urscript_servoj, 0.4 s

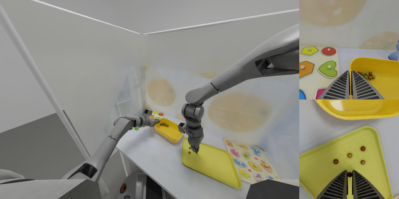R joints 53 -32 -151 -118 140 -48 -40, 212 -285 34, 0 -31 -95, 67 -71 23, 11. L joints 57 13 20 -102 -14 50 -25, 479 -63 53, 57 -66 -49, -68 -71 17, 4. Base. Camera -126 24 592, 89 0 -46, 0 -100 0
servoj([0.9230, -0.5612, -2.6322, -2.0663, 2.4478, -0.8408, -0.6940]) # right
rq_move(232) # right
servoj([0.9996, 0.2248, 0.3453, -1.7852, -0.2411, 0.8782, -0.4372]) # left
rq_move(247) # left
set_base([0.000, 0.000, 0.0000])

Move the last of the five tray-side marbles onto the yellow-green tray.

servoj([0.9022, -0.5569, -2.6322, -2.0594, 2.4393, -0.8278, -0.6941]) # right
rq_move(241) # right
rq_move(255) # left
set_base([0.000, 0.000, -0.0001])
